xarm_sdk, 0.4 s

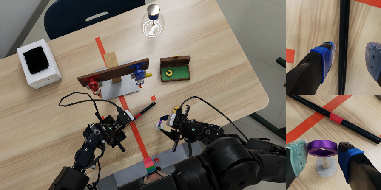R 178 -93 100, 57 63 -53, 73 -69 -3, 26. L 222 52 55, 9 -33 -94, -97 -25 0, 29. Camera 76 21 1105, 21 -9 -97, -39 -92 0
right.set_servo_cartesian([178.5, -93.0, 100.3, -176.4, -57.8, 43.5])
right.set_gripper_position(239)
left.set_servo_cartesian([222.1, 52.1, 55.1, 179.9, -20.1, -75.4])
left.set_gripper_position(267)

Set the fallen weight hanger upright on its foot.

right.set_servo_cartesian([178.3, -88.6, 86.0, -180.6, -59.8, 49.6])
right.set_gripper_position(101)
left.set_servo_cartesian([225.0, 54.3, 55.0, 180.4, -20.3, -75.0])
left.set_gripper_position(280)
